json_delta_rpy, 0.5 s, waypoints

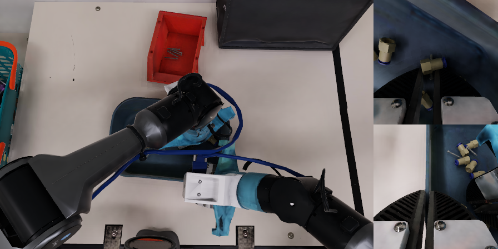R 172 -33 70, 17 59 -79, 99 -8 15, 3. L 267 -39 15, -1 -2 -100, 41 -91 1, 13. Camera 110 -25 691, 28 0 -96, 1 -100 0

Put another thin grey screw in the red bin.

{"right": {"position": {"x": -1.0, "y": -1.0, "z": -1.9}, "rotation": {"roll": -0.3, "pitch": 0.3, "yaw": 0.1}, "grip": 0.00}, "left": {"position": {"x": 0.9, "y": 1.9, "z": -7.2}, "rotation": {"roll": 1.0, "pitch": 0.0, "yaw": -0.5}, "grip": 0.00}}
